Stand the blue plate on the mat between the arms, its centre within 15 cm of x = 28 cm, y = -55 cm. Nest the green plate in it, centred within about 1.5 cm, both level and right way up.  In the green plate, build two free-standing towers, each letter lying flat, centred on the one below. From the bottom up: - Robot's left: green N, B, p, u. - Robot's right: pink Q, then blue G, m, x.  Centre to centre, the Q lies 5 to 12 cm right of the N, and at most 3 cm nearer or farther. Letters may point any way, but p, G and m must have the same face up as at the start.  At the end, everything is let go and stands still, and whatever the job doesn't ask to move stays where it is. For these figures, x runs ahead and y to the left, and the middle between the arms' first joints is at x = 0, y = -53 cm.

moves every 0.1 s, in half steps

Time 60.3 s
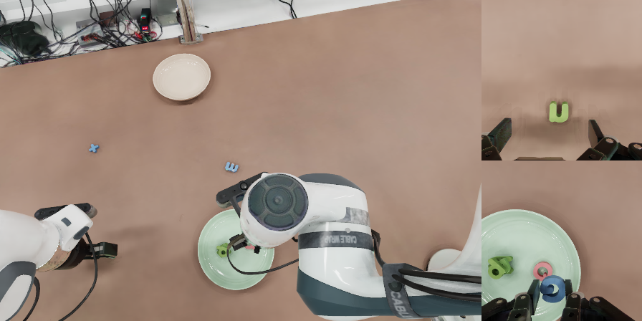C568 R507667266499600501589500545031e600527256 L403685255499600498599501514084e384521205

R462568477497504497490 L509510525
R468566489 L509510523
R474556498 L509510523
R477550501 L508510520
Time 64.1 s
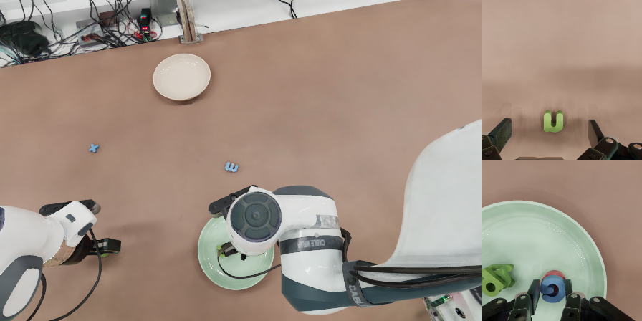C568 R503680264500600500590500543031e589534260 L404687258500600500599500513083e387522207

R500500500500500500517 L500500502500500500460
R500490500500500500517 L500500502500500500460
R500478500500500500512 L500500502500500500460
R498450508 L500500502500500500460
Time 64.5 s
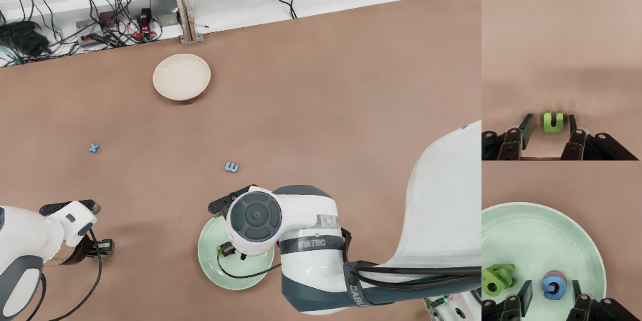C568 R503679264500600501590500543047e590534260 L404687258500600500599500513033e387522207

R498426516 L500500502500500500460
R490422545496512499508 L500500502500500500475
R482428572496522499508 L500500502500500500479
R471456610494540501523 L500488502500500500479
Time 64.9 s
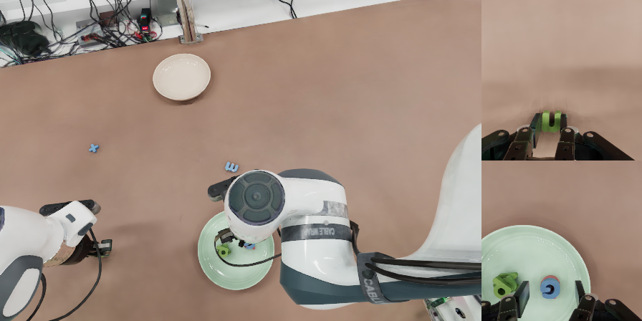C568 R503668272500600503593499536055e595530259 L404687258500600500599500513022e386522207

R459482636494552501516 L500476502500500500479
R452506653492566500529 L503440503
R444522658492574500518 L508408502
R437538652490574500513 L534386503
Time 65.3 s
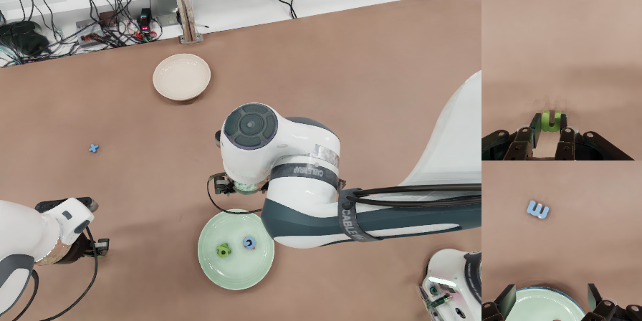C568 R500663296500600504600500504083e595532264 L405680258499600498599501513022e381520200

R433546645490570500500 L556372504
R436570623490554500500 L598398503505500497490
R440588603492542500500 L631430502
R450602569492526500500 L664468500
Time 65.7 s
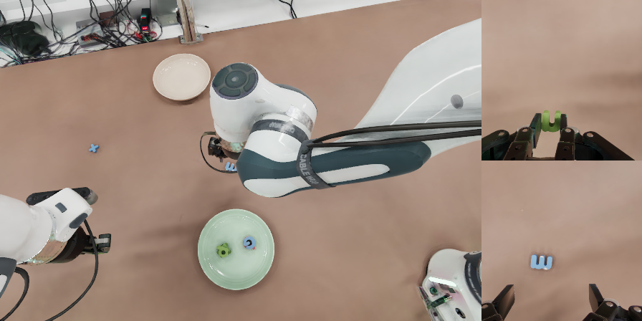C568 R496669316501600503597500476084e588540272 L417664258501600501599499513022e374519184

R458610542492516500500 L685496498
R463596518491508502500 L697514499
R465582509493504505500 L700524504495498503490
R468562505495502505500 L702532506493498503490
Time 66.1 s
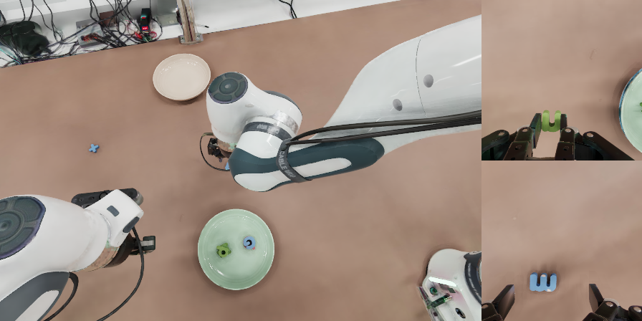C568 R494681319502600501596498473084e582547277 L442660258501600503599499512022e381519189

R470550506497502505500 L705534507491498502490
R472538506497502505500 L698536505491498502490
R474534506 L690538503491498502490
R476530505 L662548501494498501490
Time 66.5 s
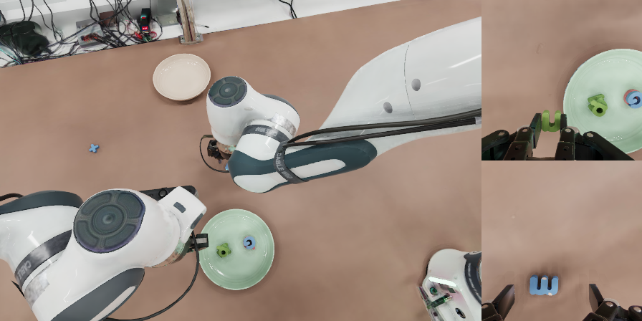C568 R494683319502600501596498473084e581549277 L468660259501600502599499512022e394522200

R476530505 L637556500494498501490
R476530505 L602566500
R476530505 L578572499
R476530505 L556570498
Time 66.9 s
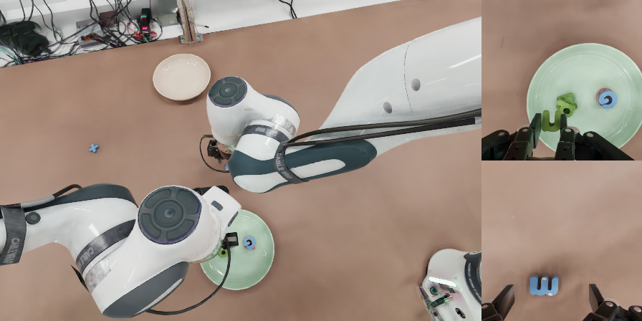C568 R493683319502600501596499473084e581549278 L481665259501600500599499513022e404526207

R476530505 L544568497
R479526503 L536562496
R485520503 L532556495
R489510502 L530550494
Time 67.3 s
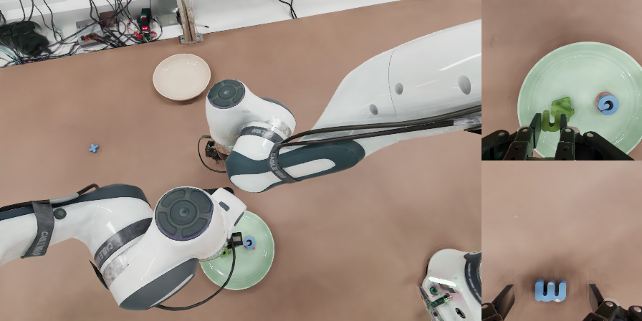C568 R491687320500600500596500471084e579552279 L482671260500600499599500513022e407529210

R496500501 L528546494
R500494498 L528542494
R503492497 L528538492
R505492497 L526536492
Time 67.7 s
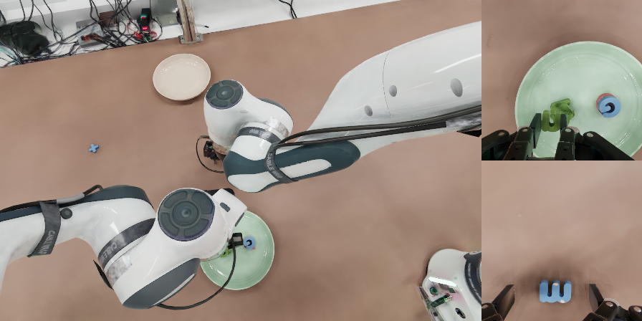C568 R490687320500600499596500471084e578553279 L483672260500600499599500513022e408529211

R507494497 L526534492
R508494500 L526532494
R508494500 L526532494
R507494497 L526532494
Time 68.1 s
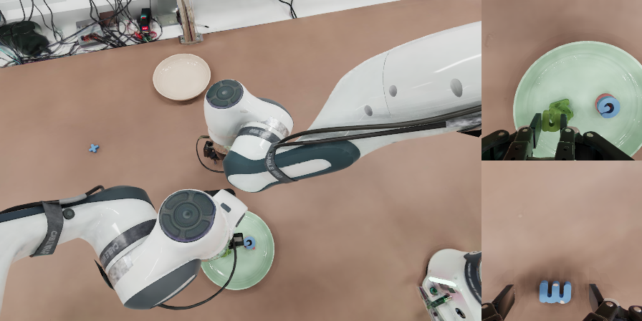C568 R490687320500600500596500472084e578553279 L484673259500600500599500513022e409530211

R507494497 L524530493
R507494495 L518524494
R507496495 L509512498
R508498493
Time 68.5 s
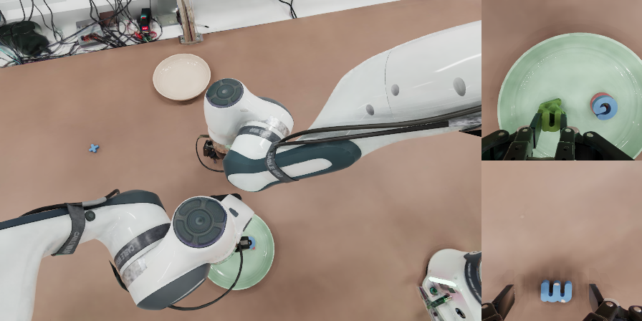C568 R490687320499600500596501472084e579553279 L486677258500600499599500513022e412532213

R507500495 L497494503
R507500495 L496494501
R505500497 L494494501
L494494501
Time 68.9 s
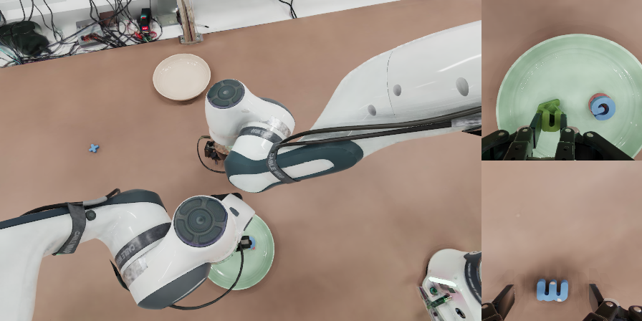C568 R491687319500600500596500472084e579552279 L487677259501600500599500513022e412532213

L494494501
L494494501
L494494501
L494494501
L494494499
L495496497
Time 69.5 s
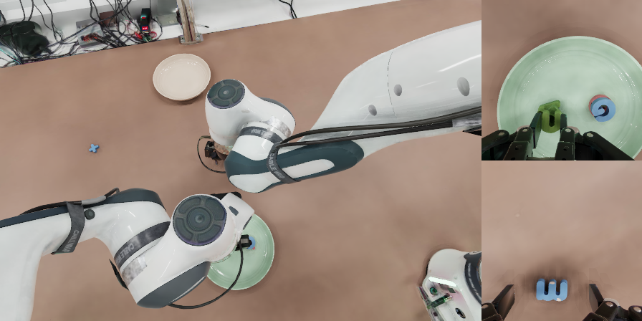C568 R491687319500600500596500472084e579552279 L487677259501600500599499513022e412532213

L495496497
L495498495
L495500495
L495500495
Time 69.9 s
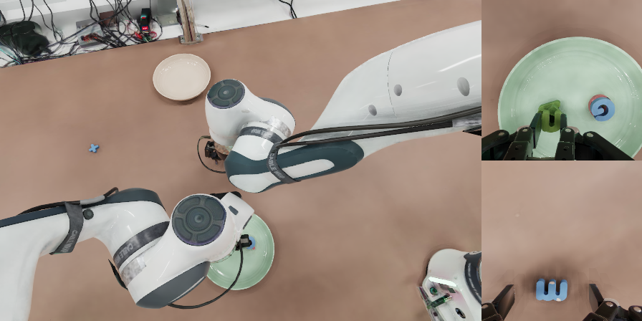C568 R491687319500600499596500472084e579552279 L486676259501600500599499513022e412532213

L495500495
L497500497
hold
hold
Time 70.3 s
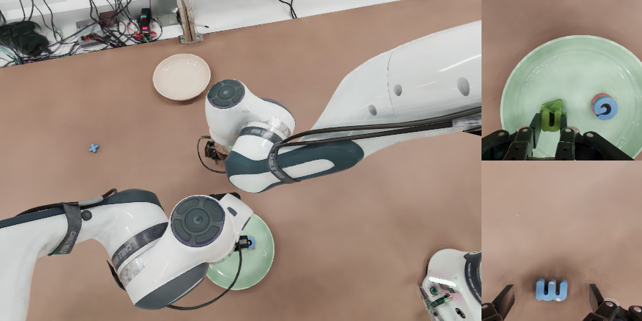C568 R491687319500600499596500472084e579552279 L486676259500600500599500513022e412532213

hold
hold
R498500502500500500460 L502500500500500500517
R498500502500500500460 L502502500500500500517
R498500502500500500460 L502488500500500500517
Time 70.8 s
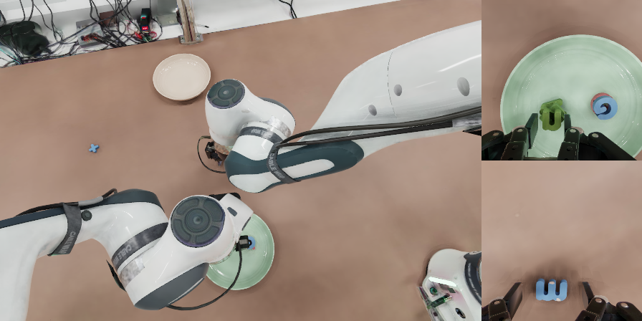C568 R491687319500600499596500472063e579552279 L486676259500600500599500513034e411531213

R498500502500500500460 L502476500500500500508
R498500502500500500460 L485448513
R498500502500500500460 L470426526500502500500
R498500502500500500465 L428432556500506500507
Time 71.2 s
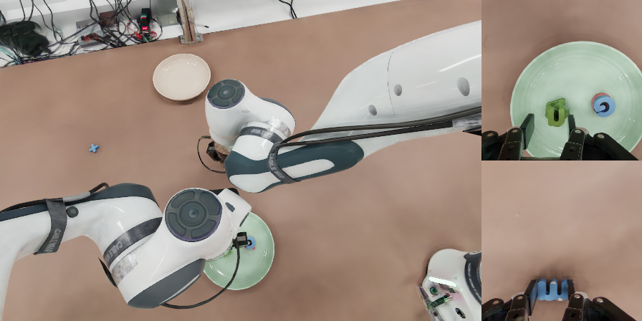C568 R491687319500600499596500472036e579552279 L484670261500600500599501512039e408529211

R498500502500500500465 L392448578500508500507
R498488502500500500465 L364476595500510498514
R498476502 L351498600500512498508
R499442496 L351508600498514498516
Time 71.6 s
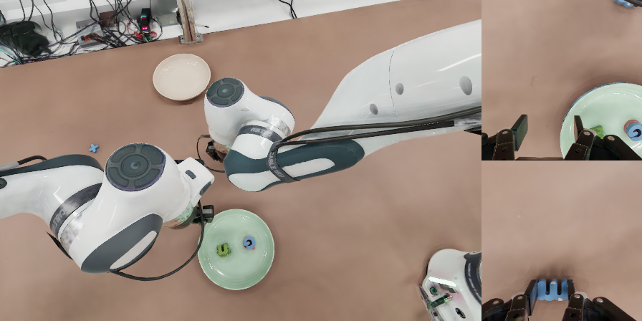C568 R491685320500600500596500472036e580551278 L463665276498600500600502506054e399526210

R503412488 L359512600498514498510
R508396463 L367510601499516496518
R516392438 L371510602499516494510
R531420396 L372510605499516494519
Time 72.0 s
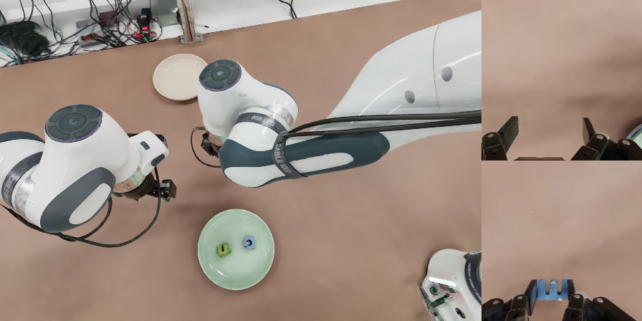C568 R489671316500600499596500473036e584545274 L438666291498600500600502498073e393526214

R544450366 L373512609499516494510
R557478336 L376514614499516494511
R560496323 L379518621499516496500
R558502324503506503490 L380522625499516496500
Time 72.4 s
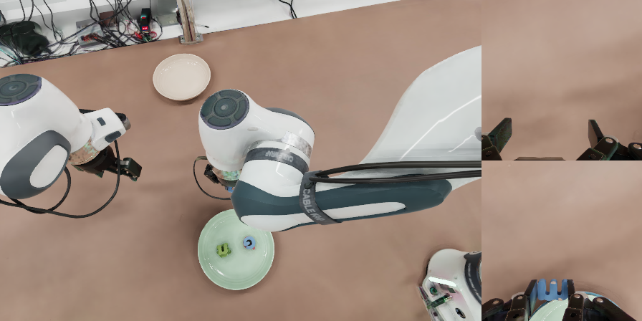C568 R495666293502600498596497474036e589536265 L415665306498600501599502488084e388527218

R553504334503506505490 L379526629497516497500
R547510363503506505490 L379528631497514495500
R541516388503504505490 L376530632497514495500
R530526423503504505490 L383548628497512495500
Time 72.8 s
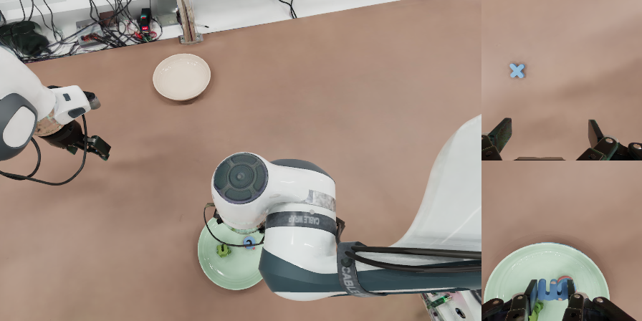C568 R501668270503600498596497474036e593531257 L393666321498600501598502480084e384531227

R520536445503504507490 L391566623497510495500
R511538470505504507490 L427590598499506496500
R506540483505504507490 L458608577
R501538494505504505490 L492604554
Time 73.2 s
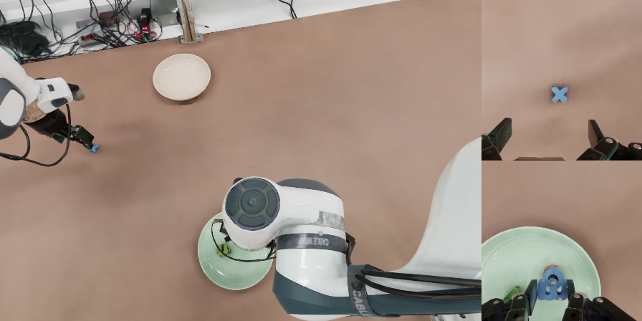C568 R504672264502600498596497473036e593531255 L378675332498600499597501477084e381539238

R496538499505504505490 L511590541
R493536503505502505490 L517566534
R491534504505502505490 L515546532
R490530506505502505490 L514532530
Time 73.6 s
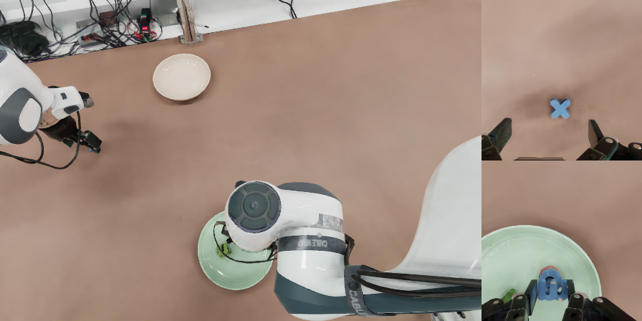C568 R504675264502600497596497472036e592532256 L378684333498600498597501477084e382544244

R490526506505502505490 L512524529
R490520506505500505490 L512522527
R490516506507500506490 L512522527
R489514506507500506490 L512522527
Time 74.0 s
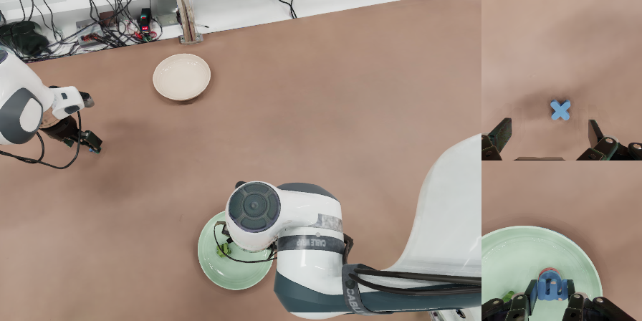C568 R504676264502600497596497472036e591532256 L378684333498600498597501477084e382545244

R490514506507500506490 L513522525
R491514504505502505490 L513522525
R493514503 L509520523
R498512502 L507516516
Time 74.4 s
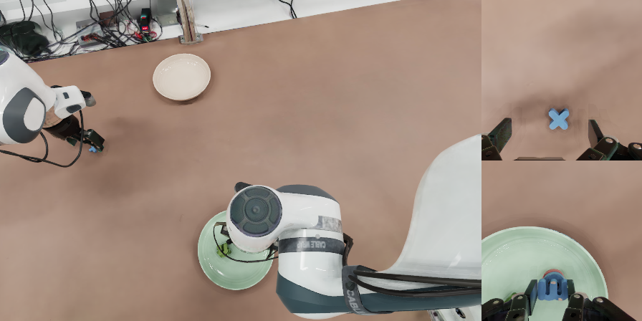C568 R503677264500600499596499472036e590533256 L379686336500600500597500477084e382546245

R500506502 L504508509
L503500503
L502494498
L501492496
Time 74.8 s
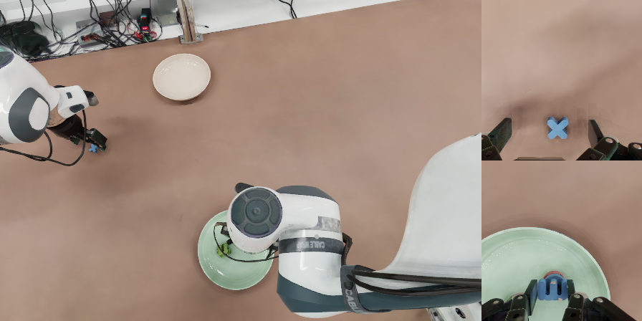C568 R503678264500600499596500471036e590533257 L380688337501600500597500477084e382548247

L499494496
L497494495
L495494495
L495494495
L497494493
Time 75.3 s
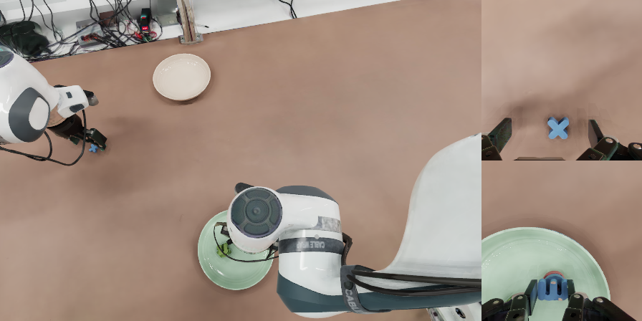C568 R503678264500600499596500471036e590533257 L380688337500600500597500477084e382548247

L499494494
L501496494
L502496492
L500498492
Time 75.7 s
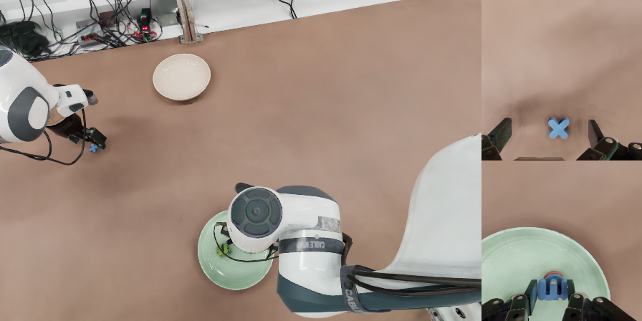C568 R503678264500600499596500471036e590533257 L380687337500600501597500477084e382548246

L500500492
L500500492
L499500494
hold
